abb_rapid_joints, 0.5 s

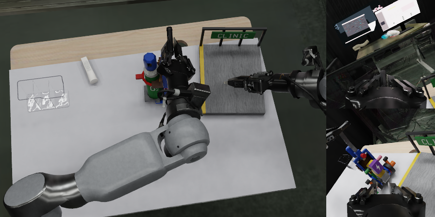R joints -1 25 -51 75 91 -30 -40, 571 -223 152, 36 79 -50, 49 -62 -61, 25. L joints 6 -78 44 -95 -61 38 -71, 653 -71 276, 97 -4 -26, -15 -89 -43, 15. Camera 107 29 1270, 35 -5 -94, -14 -99 0
T_ROB_R: MoveAbsJ [-0.5,25.4,-51.4,75.4,90.7,-30.1,-40.3], vmax, fine, tool0;
T_ROB_R: g_MoveTo 24.6;
T_ROB_L: MoveAbsJ [6.0,-78.3,43.6,-95.3,-61.5,37.9,-71.4], vmax, fine, tool0;
T_ROB_L: g_MoveTo 14.6;

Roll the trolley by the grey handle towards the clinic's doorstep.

T_ROB_R: MoveAbsJ [2.5,25.2,-55.8,75.3,92.3,-28.9,-40.3], vmax, fine, tool0;
T_ROB_R: g_MoveTo 24.5;
T_ROB_L: MoveAbsJ [4.1,-79.5,44.7,-93.9,-63.1,36.7,-73.3], vmax, fine, tool0;
T_ROB_L: g_MoveTo 0.0;
